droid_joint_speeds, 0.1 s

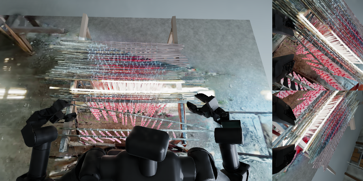R joints 17 -41 -37 -150 -23 69 49, 395 -301 820, 66 45 -60, 64 -76 14, 54. L joints 38 50 62 -138 8 50 -82, 316 431 826, 45 -35 -82, -78 -60 -17, 52. Camera 18 54 1859, 38 -1 -92, 1 -100 1

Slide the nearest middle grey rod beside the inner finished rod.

[0.18, -0.16, 0.01, -0.07, 0.06, -0.10, 0.09, 0.42, 0.06, 0.25, -0.14, 0.11, -0.07, -0.18, 0.01, 0.45]
